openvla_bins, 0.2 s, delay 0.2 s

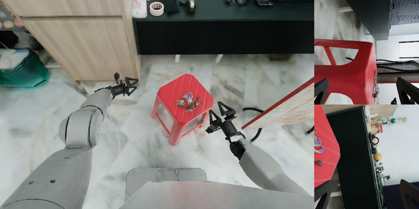R 291 17 776, -39 -83 40, 19 -49 -85, 89. L -133 -126 968, 86 -35 37, 25 -35 -90, 89. Base. Camera 867, 0 -40 -91

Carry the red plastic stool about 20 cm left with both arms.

129 141 149 129 135 118 253 147 143 139 125 141 126 252 128 128 128
